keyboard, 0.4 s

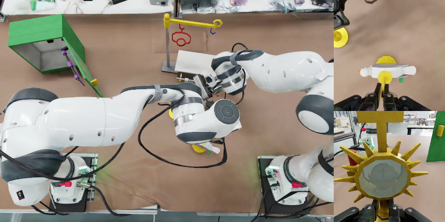R 33 938 346, -86 37 -33, -36 0 93, 17. L 143 845 160, 1 100 0, 90 0 -44, 6. Camera 1051, -2 95 32, 100 2 0

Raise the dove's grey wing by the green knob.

R> x17 L> f7 x6
